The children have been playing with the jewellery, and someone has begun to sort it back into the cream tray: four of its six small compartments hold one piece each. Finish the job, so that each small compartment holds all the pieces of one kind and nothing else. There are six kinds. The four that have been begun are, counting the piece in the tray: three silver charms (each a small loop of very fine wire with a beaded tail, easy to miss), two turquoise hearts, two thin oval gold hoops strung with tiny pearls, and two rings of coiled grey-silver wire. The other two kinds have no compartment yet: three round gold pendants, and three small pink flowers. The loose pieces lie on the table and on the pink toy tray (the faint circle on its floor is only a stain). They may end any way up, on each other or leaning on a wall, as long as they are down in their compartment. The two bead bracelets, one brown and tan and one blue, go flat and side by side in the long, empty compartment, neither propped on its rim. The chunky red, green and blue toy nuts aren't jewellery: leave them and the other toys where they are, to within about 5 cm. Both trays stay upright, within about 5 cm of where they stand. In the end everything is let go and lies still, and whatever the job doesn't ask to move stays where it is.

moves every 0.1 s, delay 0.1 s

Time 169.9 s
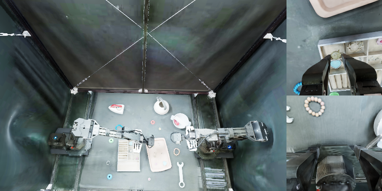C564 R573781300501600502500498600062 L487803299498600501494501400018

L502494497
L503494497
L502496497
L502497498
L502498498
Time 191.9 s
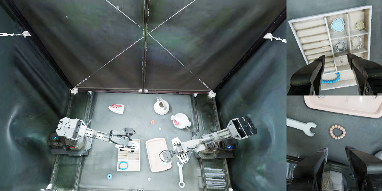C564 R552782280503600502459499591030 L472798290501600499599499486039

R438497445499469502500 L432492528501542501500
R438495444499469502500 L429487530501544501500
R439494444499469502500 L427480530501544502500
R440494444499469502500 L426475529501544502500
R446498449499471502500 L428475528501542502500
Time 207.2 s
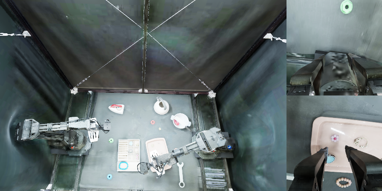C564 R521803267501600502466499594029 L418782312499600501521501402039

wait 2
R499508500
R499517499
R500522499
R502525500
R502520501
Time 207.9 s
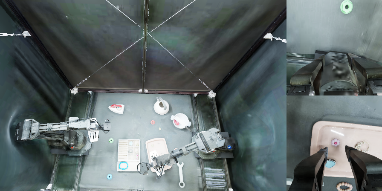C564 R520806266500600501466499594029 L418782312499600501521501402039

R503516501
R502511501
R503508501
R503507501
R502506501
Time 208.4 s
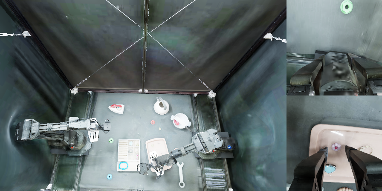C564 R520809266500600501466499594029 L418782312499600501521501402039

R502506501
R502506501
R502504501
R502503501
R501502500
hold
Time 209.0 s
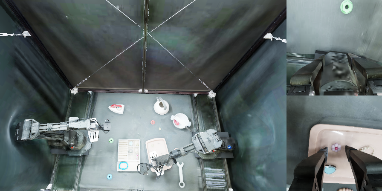C564 R521811266501600501466499594029 L418782312499600501521501402039

R500501500500499500470
R501501500500499500470
R501501498500500500483
R501501498500500500487
R501501498500500500487
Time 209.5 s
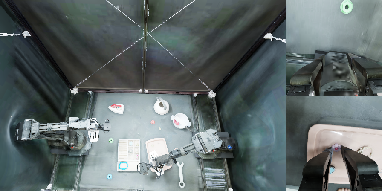C564 R520811267500600502466498594013 L418782312499600501521501402039

R501501499500500500487
R501494499
R501487498
R497474499
R491461501
R470464507
R454473512499500503490
R439485520
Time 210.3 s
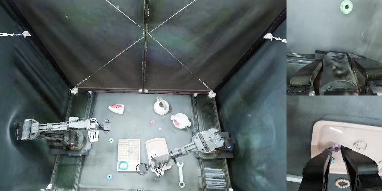C564 R518803267503600502464499593013 L418782312499600501521501402039

R431492525
R430493525
R432493523
R448492518
R463490513
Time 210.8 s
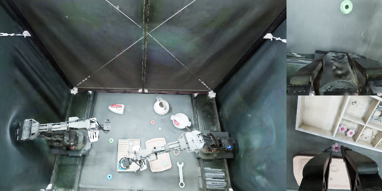C564 R492803275503600502465499594013 L418782312499600501521501402039

R478489509
R487489505
R492489505499501503490
R493489505499501503490
R493489505500501503490
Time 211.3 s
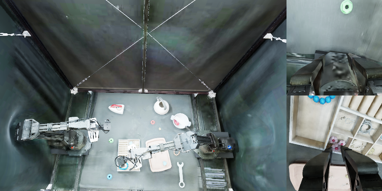C564 R486803277504600502465499594013 L418782312499600501521501402039

R493489505500501503490
R494489504
R496491504
R497493502
R499494500
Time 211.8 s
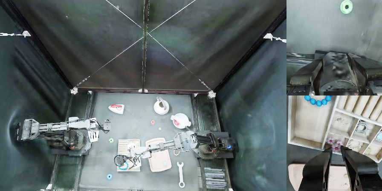C564 R485802278502600502466499594013 L418782312499600501521501402039

R499495499
R499496499
hold
hold
hold
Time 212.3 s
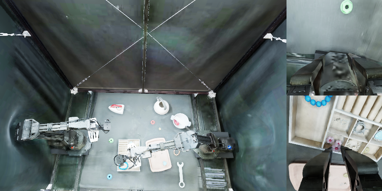C564 R485801278501600502466499594013 L418782312499600501521501402039

hold
R500505500
R500511501
R500513501
R503515502
R504515502
R506514502500500497490
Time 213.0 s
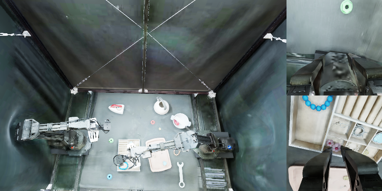C564 R483801278498600501466498594013 L418782312499600501521501402039

R506514502500500497490
R506513503501500497490
R505512503501500497490
R505511502500500497490
R505511502500500497490
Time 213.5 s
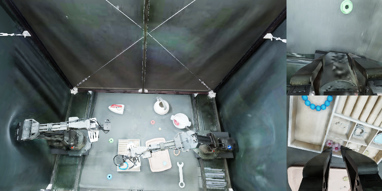C564 R483802278499600501465498594013 L418782312499600501521501402039

R503508501
R502505500
R501502500
hold
hold
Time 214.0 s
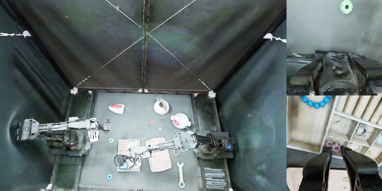C564 R485805278501600502465499594013 L418782312499600501521501402039

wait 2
R500499500500500500530
R500499500500500500530
R500494500500500500523
R500489500500500500505
R509487498500496501500
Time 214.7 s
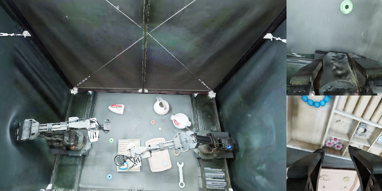C564 R485805278502600502465499594041 L418782312499600501521501402039

R516484496500491502500
R536484491500481502500
R553488486499474502500
R564491481499468502500
R570493479499467502500
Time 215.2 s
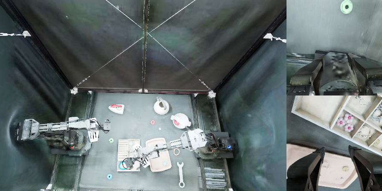C564 R499802277502600502443500582041 L418782312499600501521501402039

R572495481500467501500
R573497482500467501500
R565501484500470501500
R557504487500473501500
R538507492500483500500
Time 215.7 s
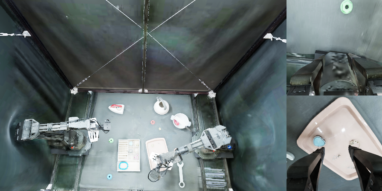C564 R529800268500600502411499545041 L418782312499600501521501402039

R523509495500490500500
R511507498500496500500
R507504499
R504502499
R504502499
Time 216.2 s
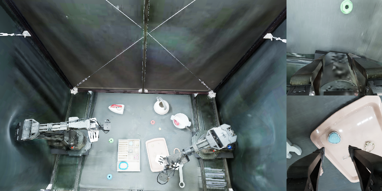C564 R536802267500600501406499535041 L418782312499600501521501402039

R504502498
R503501498
R503501498
R502501499
hold
hold
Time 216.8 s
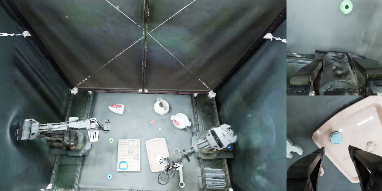C564 R537803266500600501406499534041 L418782312499600501521501402039

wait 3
R499508500
R499516501
R500522501
R500523502
R501518502
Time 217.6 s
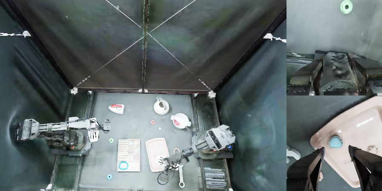C564 R537807266499600501406499534041 L418782312499600501521501402039

R501513502
R501508502
R501506502
R502505502
R501504502
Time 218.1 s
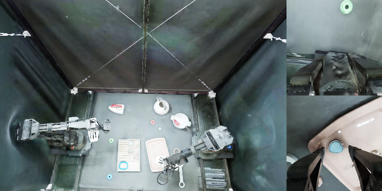C564 R537810266499600501406499534042 L418782312499600501521501402039

R501504502
R501504502
R501502501
hold
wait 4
R501501501500500499460
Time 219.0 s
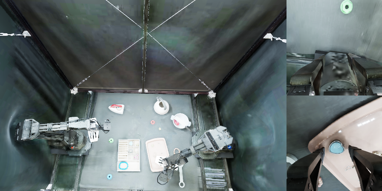C564 R537811266499600501406499533042 L418782312499600501521501402039

R500501501500500499460
R501501500500501499472
R502501499500500499474
R501501500500500499474
R501501499500501499474
R502493500
R501484499
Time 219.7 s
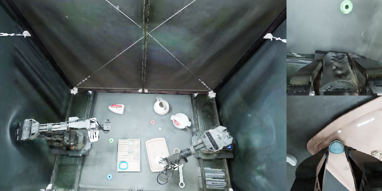C564 R537811266500600501406499533026 L418782312499600501521501402039

R496471501
R487457502
R468464511499501503490
R452475521499501503490
R438487529499501503490
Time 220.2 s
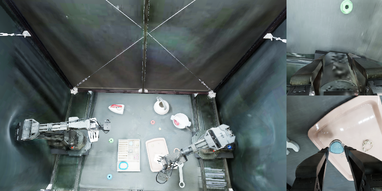C564 R533801269502600503406501533026 L418782312499600501521501402039

R431492534
R428494535
R427494536
R427493536
R427492536
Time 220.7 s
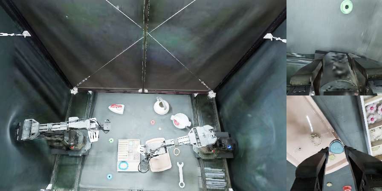C564 R505801284503600502406502533026 L418782312499600501521501402039

R430491535499501503490
R433490533499501503490
R448488525499501503490
R462488518499501503490
R478486508499500503490
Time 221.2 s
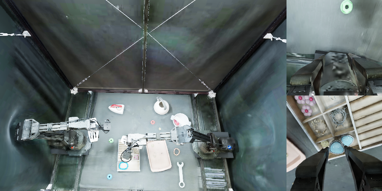C564 R480803298504600502406503534026 L418782312499600501521501402039

R488486502499500503490
R492485500500500504490
R493485500500500504490
R493485500500500504490
R493485500500500504490
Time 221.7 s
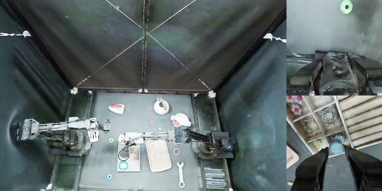C564 R477803300504600502406503534026 L418782312499600501521501402039

R495487500500500503490
R497490500
R498491500
R498492500
R499494500
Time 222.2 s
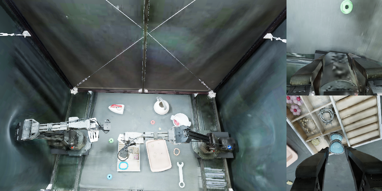C564 R476801300502600502406501534026 L418782312499600501521501402039

R500498500
hold
hold
hold
R500507501
R499513501
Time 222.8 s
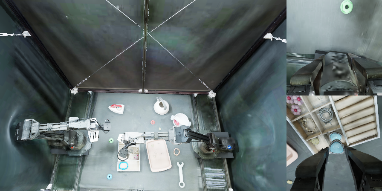C564 R476800300501600502406500534026 L418782312499600501521501402039

R500517501
R503520501
R504518501
R504515501
R505514501
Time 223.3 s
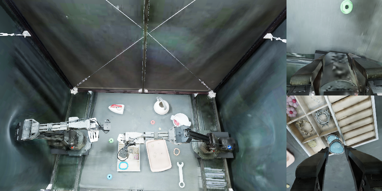C564 R475801300498600502406498534026 L418782312499600501521501402039

R505513501
R505513501
R504511501
R502507501
R501504501
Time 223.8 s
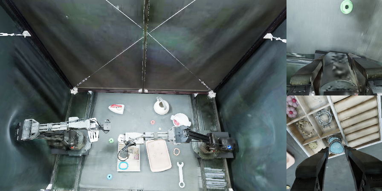C564 R476804300500600502406500534026 L418782312499600501521501402039

R501503501
hold
hold
hold
R500499500500500500514
R500499500500500500509
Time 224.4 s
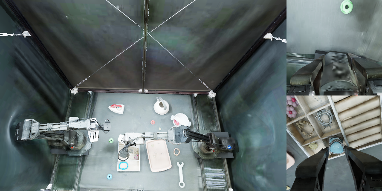C564 R476805300501600502406500534027 L418782312499600501521501402039

R500494500500500500507
R500489500
R509487500
R517484499
R537484497
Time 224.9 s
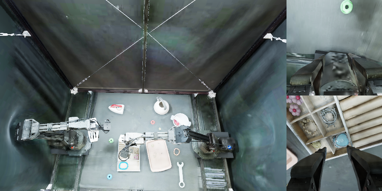C564 R479805300503600502406503534035 L418782312499600501521501402039

R553486496500500503500
R565489494
R569491493
R563497493
R557501492
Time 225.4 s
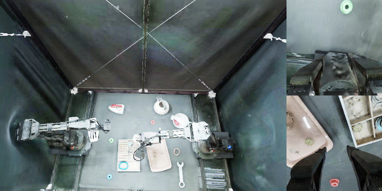C564 R504801299502600502406501534035 L418782312499600501521501402039

R537505493
R521506494
R509505495
R504502496
R501499497
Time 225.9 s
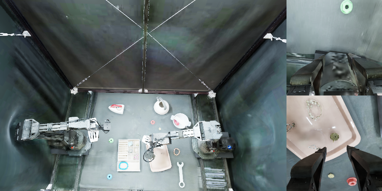C564 R516803298501600502406500534035 L418782312499600501521501402039

R501499497
R500499497
R500499497
R500500497
R500500498
hold
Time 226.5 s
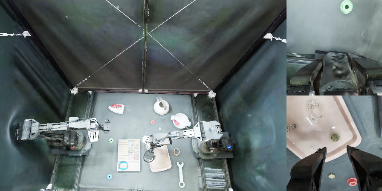C564 R516803297501600502406500534035 L418782312499600501521501402039

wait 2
R500508499500500500495
R500517498500500500495
R500522497
R501524498
R502519499
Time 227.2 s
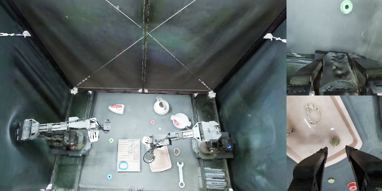C564 R516807296499600502406499534031 L418782312499600501521501402039

R502515500
R502510500
R502508500
R502507500
R502506500
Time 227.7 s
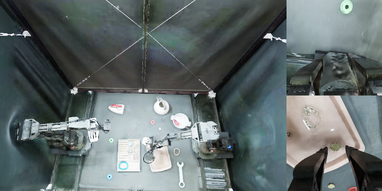C564 R516810296499600501406499534031 L418782312499600501521501402039

R502506500
R502505500
R501504500
R501503500
R501502500
R501502500
R501502500500500499469
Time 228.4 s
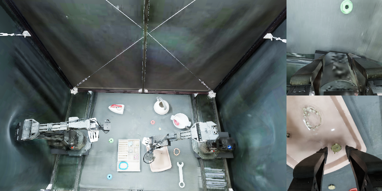C564 R516811296500600502406499534031 L418782312499600501521501402039

R501502500500500499469
R502502500499500499483
R502502500499500499484
R502502500499501499484
R502502500500500499484
R502494500
R502486500
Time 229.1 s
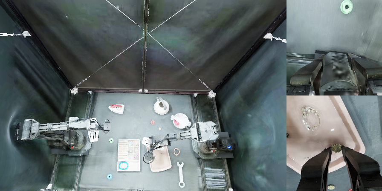C564 R516811296500600502406499534016 L418782312499600501521501402039

R497473501
R487460502
R464465505499500503490
R447476509499500503490
R435488513
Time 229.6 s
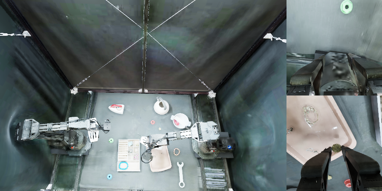C564 R511802296502600501406502533016 L418782312499600501521501402039

R432493516
R445493514
R460492510
R477491507
R487491505
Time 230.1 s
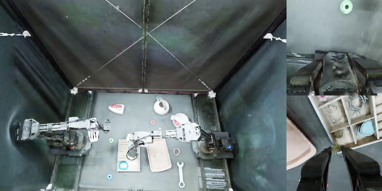C564 R490803300503600501406502534016 L418782312499600501521501402039

R492490504
R494489504
R494489504
R494489504500500503490
R496492504
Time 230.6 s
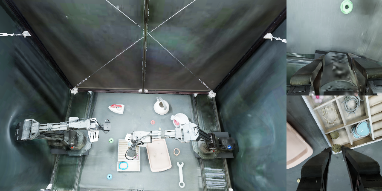C564 R488803301503600501406502534016 L418782312499600501521501402039

R497493502
R498494501
R499494500
R499495500
R499497500
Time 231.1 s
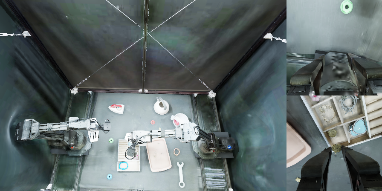C564 R488801302501600501406501534016 L418782312499600501521501402039

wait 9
R500505501
R500510500
R501513500
R503515500
R505515500
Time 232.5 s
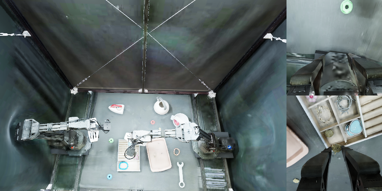C564 R486801302498600501406498534016 L418782312499600501521501402039

R506513500
R507513500500501497490
R507514500500500496490
R506513500500500497490
R506513500500500497490
